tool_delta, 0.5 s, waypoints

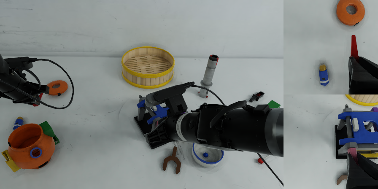R 62 414 332, -27 76 59, 90 -1 43, 12. L -325 441 455, 4 91 42, 100 -7 6, 13. Camera 515, 1 67 74, 100 -1 0

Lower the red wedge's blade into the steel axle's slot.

R500500500500500500496 L500582483475490433487
